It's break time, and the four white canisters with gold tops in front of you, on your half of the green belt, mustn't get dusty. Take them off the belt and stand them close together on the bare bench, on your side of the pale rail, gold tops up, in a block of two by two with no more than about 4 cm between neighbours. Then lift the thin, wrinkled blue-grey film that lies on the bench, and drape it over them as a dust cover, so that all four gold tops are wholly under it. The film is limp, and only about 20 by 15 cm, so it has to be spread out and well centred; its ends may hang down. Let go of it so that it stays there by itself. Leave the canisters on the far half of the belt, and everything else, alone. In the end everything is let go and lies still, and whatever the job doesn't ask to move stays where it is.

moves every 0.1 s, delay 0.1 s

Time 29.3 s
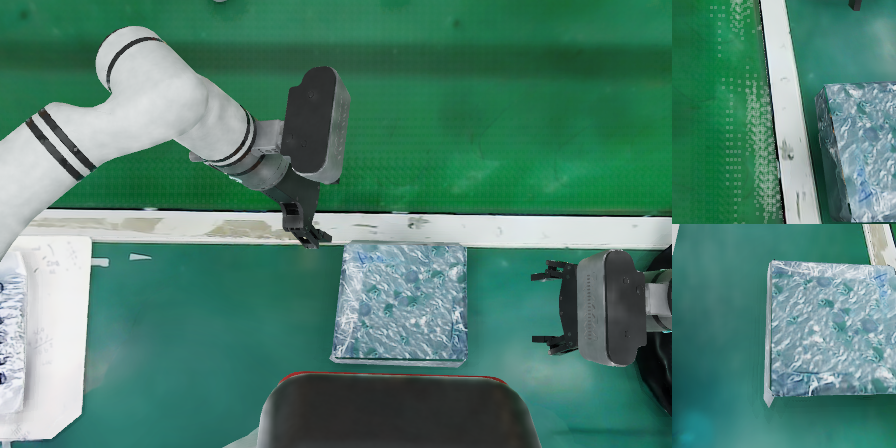C580 R560732264458591500501500600063e610661214 L500725291540590485488489401063e427648269

hold
hold
hold
hold
hold
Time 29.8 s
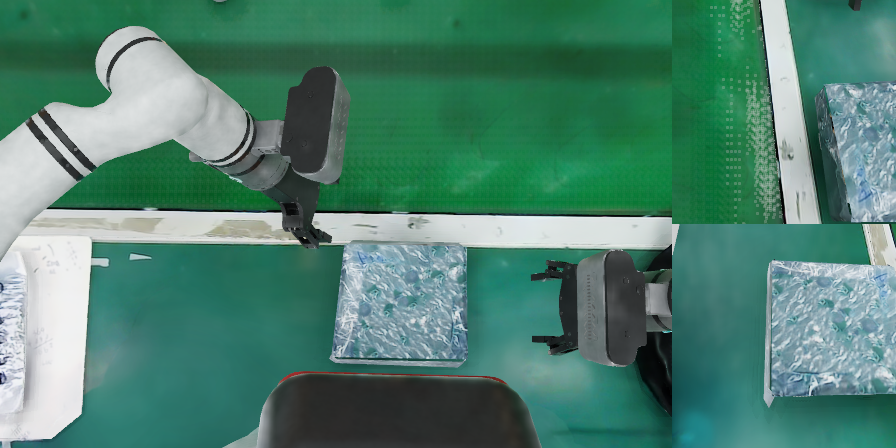C580 R560732264458591500501500600063e610661214 L500725291540590485488489401063e427648269

done
